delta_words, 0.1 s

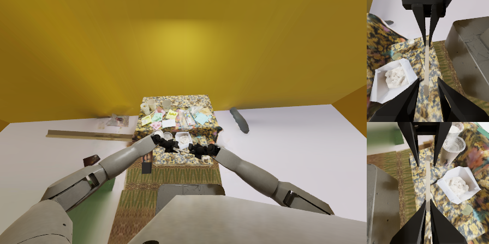R 57 810 238, -66 74 15, 21 -1 98, 8. L -48 812 256, 71 69 -15, -21 0 -98, 39. Base. Camera 969, 0 84 54, 100 0 0

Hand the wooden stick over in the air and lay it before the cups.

R right 0 tipaway 0 close 5 L right 3 down 1 near 1 tipaway 0 open 1 B500500500
